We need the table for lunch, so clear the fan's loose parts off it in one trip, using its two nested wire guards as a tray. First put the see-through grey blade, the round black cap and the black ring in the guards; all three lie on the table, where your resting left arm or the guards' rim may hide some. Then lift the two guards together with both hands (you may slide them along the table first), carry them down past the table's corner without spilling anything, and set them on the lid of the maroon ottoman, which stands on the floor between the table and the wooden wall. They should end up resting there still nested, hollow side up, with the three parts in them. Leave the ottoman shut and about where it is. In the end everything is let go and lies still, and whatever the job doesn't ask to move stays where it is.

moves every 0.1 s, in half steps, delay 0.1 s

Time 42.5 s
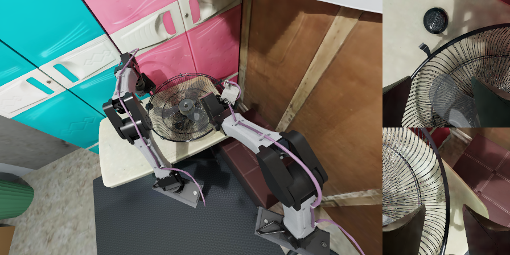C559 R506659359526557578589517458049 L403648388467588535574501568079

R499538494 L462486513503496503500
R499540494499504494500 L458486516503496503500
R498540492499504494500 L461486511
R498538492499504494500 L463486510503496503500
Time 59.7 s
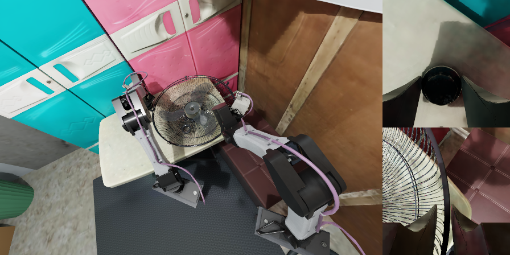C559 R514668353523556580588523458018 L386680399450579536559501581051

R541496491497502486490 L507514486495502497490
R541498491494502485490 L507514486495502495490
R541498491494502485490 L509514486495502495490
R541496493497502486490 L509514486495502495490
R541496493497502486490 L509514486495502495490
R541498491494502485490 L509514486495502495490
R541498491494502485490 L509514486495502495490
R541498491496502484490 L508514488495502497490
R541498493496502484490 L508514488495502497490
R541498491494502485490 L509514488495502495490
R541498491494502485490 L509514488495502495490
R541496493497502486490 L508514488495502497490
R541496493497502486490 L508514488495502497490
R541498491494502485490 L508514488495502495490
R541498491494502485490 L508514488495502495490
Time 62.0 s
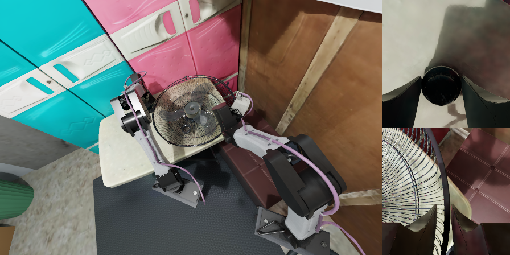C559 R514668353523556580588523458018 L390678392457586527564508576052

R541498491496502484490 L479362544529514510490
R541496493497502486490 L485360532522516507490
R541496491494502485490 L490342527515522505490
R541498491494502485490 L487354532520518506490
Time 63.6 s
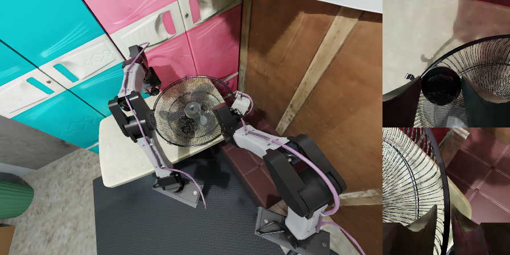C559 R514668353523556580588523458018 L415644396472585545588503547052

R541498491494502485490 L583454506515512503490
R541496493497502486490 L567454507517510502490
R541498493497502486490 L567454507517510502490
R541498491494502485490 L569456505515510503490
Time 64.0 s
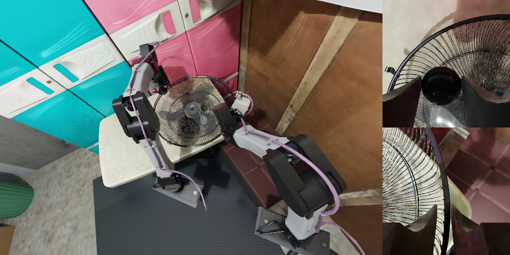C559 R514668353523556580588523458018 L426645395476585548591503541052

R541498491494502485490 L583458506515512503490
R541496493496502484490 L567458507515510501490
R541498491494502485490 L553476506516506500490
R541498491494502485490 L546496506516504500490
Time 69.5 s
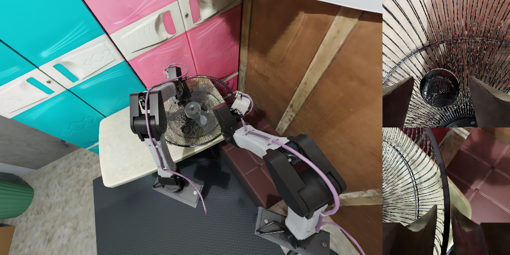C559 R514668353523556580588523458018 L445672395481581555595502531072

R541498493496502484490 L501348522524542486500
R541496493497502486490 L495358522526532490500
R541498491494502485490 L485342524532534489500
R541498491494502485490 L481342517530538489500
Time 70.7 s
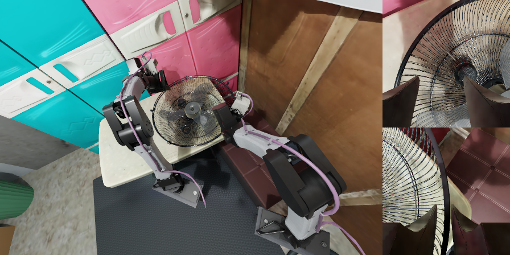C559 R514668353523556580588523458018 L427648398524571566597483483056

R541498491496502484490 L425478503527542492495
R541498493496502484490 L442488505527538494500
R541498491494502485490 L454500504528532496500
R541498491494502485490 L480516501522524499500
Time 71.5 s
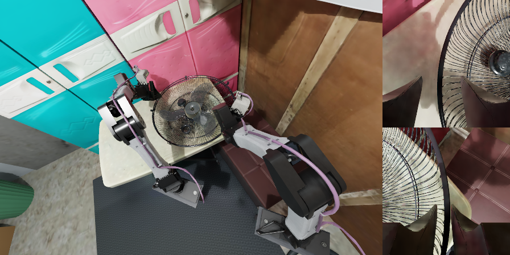C559 R514668353523556580588523458018 L413660399542562566590482461050

R541498491496502484490 L503516487
R541498491496502484490 L502508489
R541498491494502485490 L502504491506502499500
R541498491494502485490 L502506489
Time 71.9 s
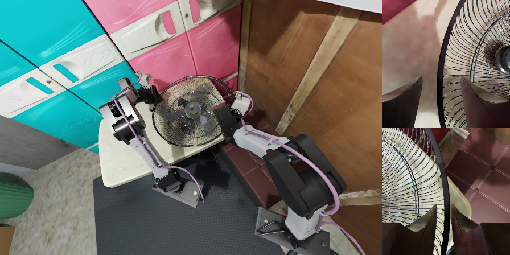C559 R514668353523556580588523458018 L414666398542562566590482461050

R541498493496502484490 L502508489
R541496493497502486490 L500508490
R541498491494502485490 L500508490
R541498491494502485490 L502506489
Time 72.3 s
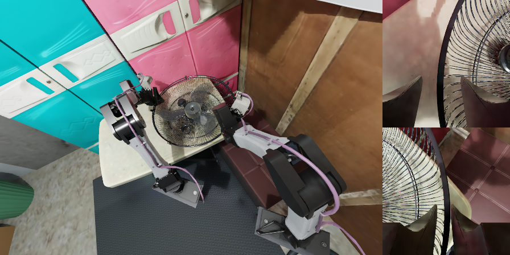C559 R514668353523556580588523458018 L414669398542562567590482460050

R541498491496502484490 L502500491
R541496493496502484490 L500494492
R541498491494502485490 L501490494
R541498491494502485490 L501488494
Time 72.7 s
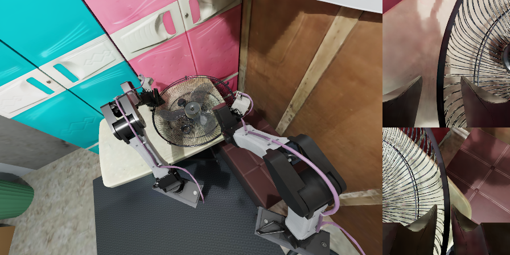C559 R514668353523556580588523458018 L414671397542562566590482460050

R541496493496502484490 L500490492
R541496493496502484490 L500490492
R541498491494502485490 L501488494
R541498491494502485490 L499488494
R541496493496502484490 L499488494
R541496493497502486490 L499488494
R541498491494502485490 L499488494
R541498491494502485490 L499488494
R541496493496502484490 L499488494
R541498491496502484490 L499486496
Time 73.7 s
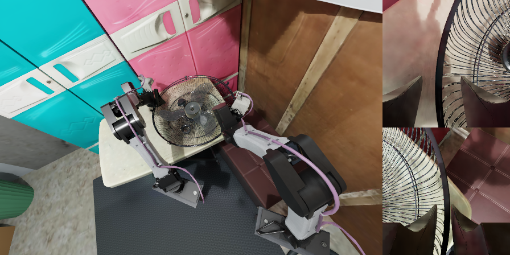C559 R514668353523556580588523458018 L415671397543562566590481460050

R541498491494502485490 L500484500
R541498491494502485490 L498484500
R541498493496502484490 L498486498
R541498493496502484490 L498484498
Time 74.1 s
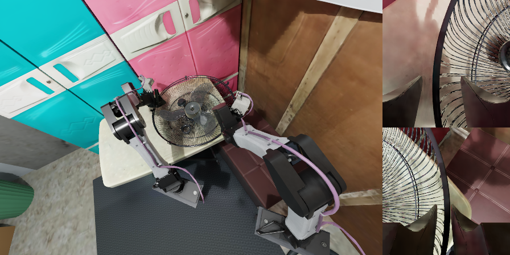C559 R514668353523556580588523458018 L415671397544561566589480459050

R541498491494502485490 L498486498
R541498491494502485490 L496486499
R541496491496502484490 L496486499
R541498493496502484490 L496486499
R541498491494502485490 L496486499
R541498491494502485490 L496486499
R541498493496502484490 L496486499
R541498491496502484490 L496486501
R541498491494502485490 L496488501
R541498491494502485490 L496492501
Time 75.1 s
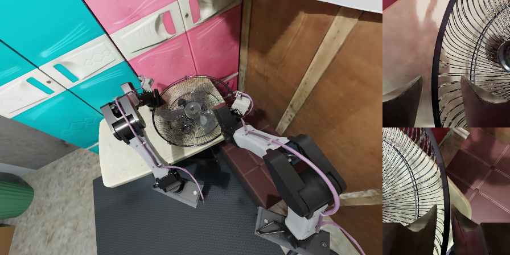C559 R514668353523556580588523458018 L415670397544561567589481459050

R541498493496502484490 L496496501
R541496493496502484490 L496496501
R541498491494502485490 L496496501
R541498491494502485490 L496496501500500500460
R541496493497502486490 L498496500500500500460
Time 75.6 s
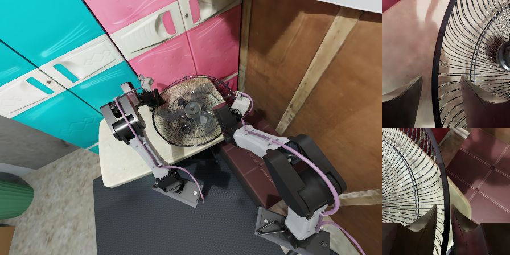C559 R514668353523556580588523458018 L415670396544560567589481459041

R541498493496502484490 L496496501500500500467
R539496491496502484490 L489500505501498506475
R539498491496502484490 L489500507500498508475
R539496491496502484490 L489500507500498508476
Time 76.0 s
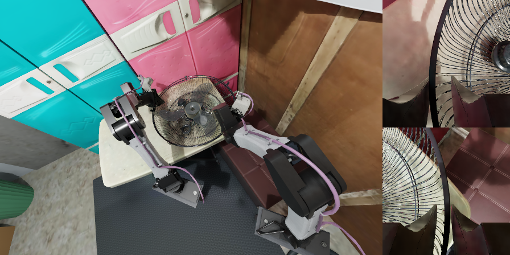C559 R514668353523556579588523458018 L416669396546559566588478458025

R539496491496502484490 L489500507500498508490
R539496491496502484490 L489500507500498508490
R539496491497502486490 L489500507500498508490
R539496491497502486490 L489500507500498508490
R536496494497502486490 L487500507502498508490
R534496494497502486490 L488500509502498510490
R534496494497502486490 L488500509502498508490
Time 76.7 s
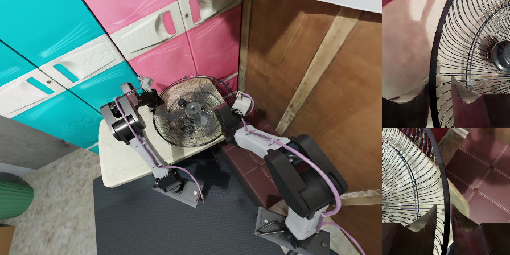C559 R514668352523556579588522458018 L417669395547559566588477458024

R534496494497502486490 L488500509502498508490
R534496494497502486490 L488498509502498508490
R534496494497502486490 L488500509502498508490
R534496494497502486490 L488498509504498509490
R532496495497502486490 L488498509504498509490
R530496495497502486490 L488498509504498509490
R530496495497502488490 L486498509504498509490
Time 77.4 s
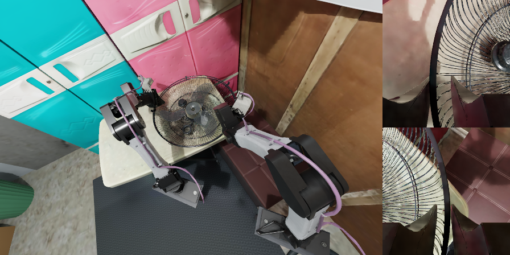C559 R515668352523557579588522458018 L417669395547559565588475459024

R530496495497502488490 L486498509504498509490
R530496495497502488490 L486498509505498511490
R528496496499502488490 L486498509505498511490
R528496496499502488490 L484500510505498511490
R527496494497502486490 L484500510505498511490
R528496496497502486490 L484498510505498511490
R526496496499502488490 L484500510505498511490
R518464496499502488490 L495472503507498511490
R507434494501502487490 L507444494507498511490
R509404496506502488490 L507414494509498512490
R506376507515502493490 L500388502515498513478
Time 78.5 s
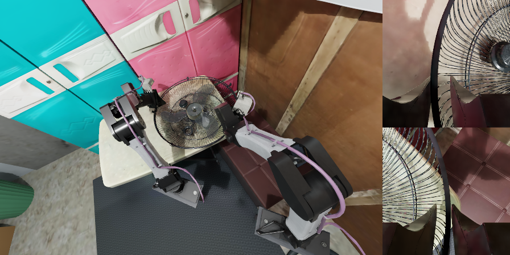C559 R517668349526561575589515457019 L419668392548560563587473459021

R513350513526500496490 L505376505522498514481
R524336515531500499490 L517366502525498511484
R545356510531500501490 L537386490523496511483
R564382502527500502490 L552416478519496512483
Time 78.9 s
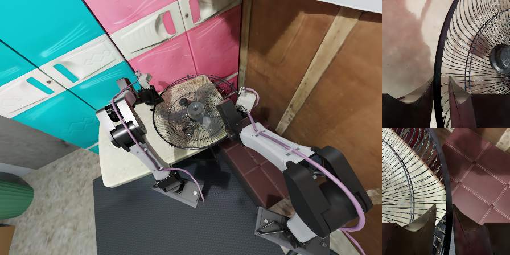C559 R521658346527561575590512458020 L422656389546560565588474461017

R565410497521498501490 L553448473515496511490
R567428495519498502490 L555468471510494510490
R569434495521498503490 L556472467510492510490
R567436495523498503490 L554470469513494511490
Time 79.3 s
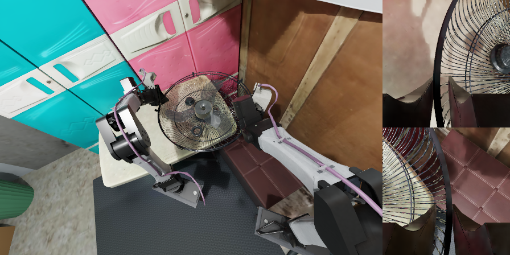C559 R533653341525561575591512460020 L433652382545559567589475462017

R567432495523498503490 L555466471512494509490
R567430497523498503490 L557468471512492509490
R566432499523498503490 L553472471512492509490
R567432499525496502490 L555474471512492509490
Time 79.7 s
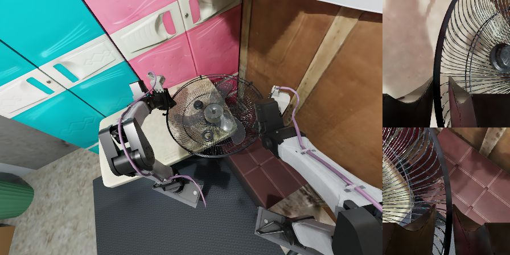C559 R545653336523562575592512462020 L444651374543559568590476463017

R568432501525496500490 L554474469512490508490
R564430502525496500490 L553478471510490508490
R564430504527494500490 L553478471510488506490
R568430503527494500490 L555480471510488506490
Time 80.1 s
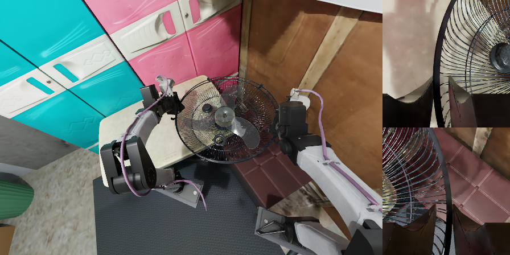C559 R557654330520563575592513464020 L455651366541559569591478465017

R564430504527494500490 L551482472510488506490
R565428506527494500490 L553482471510488506490
R567426505528494498490 L554484469510486506490
R563426508528494498490 L551486472509486504490
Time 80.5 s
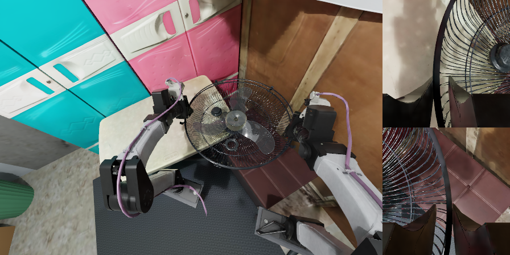C559 R569654325518563575593515466020 L467650358539560570592479466017

R565424508528492498490 L551488470509486504490
R567424507528492498490 L554488469509486504490
R563424508528490498490 L553490470509486504490
R564422512530488495490 L551490470509484504490
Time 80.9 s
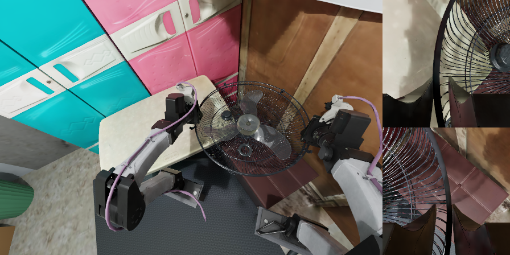C559 R582655320516564575593516466020 L478650351538559571593480468017

R565422514530486495490 L552492468507484503490
R561422517530486495490 L548492468507482503490
R565422522530484495490 L548494468505480503490
R568418528529482493490 L550494468507480503490
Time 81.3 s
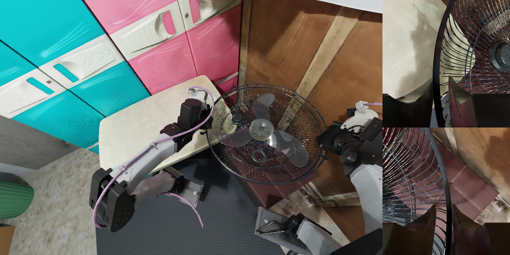C559 R593656313515564575593517466020 L489650343536559572593481469017

R569412531531482493490 L549492472506480501490
R571412531533482490490 L553494471508480500490
R575416530533482490490 L557494471507480503490
R571414531533480490490 L556490475509480502490
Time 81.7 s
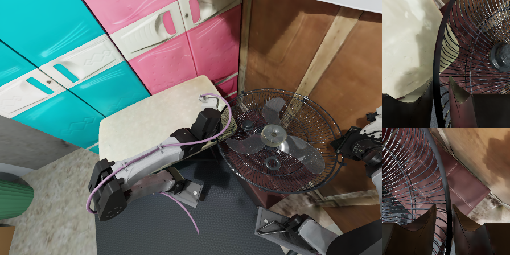C559 R604658307513565575593518468020 L500652334534560573594481472017

R567422532535480490490 L552500476509480502490
R564434530537480490490 L550514474510480500490
R553440533535482492490 L539516481511482502490
R541450536535482492490 L530528487511484502490
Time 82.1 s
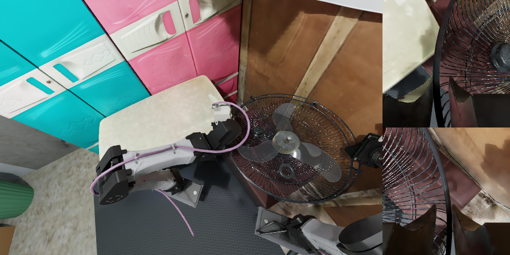C559 R614662301512566574593518469020 L509655326532560573595481475017

R536450539537484490490 L521530493512484499490
R529454538535484492490 L516534496511486502490
R515454540531484493490 L502528498509488502490
R509460539528484496490 L495532497507488505490
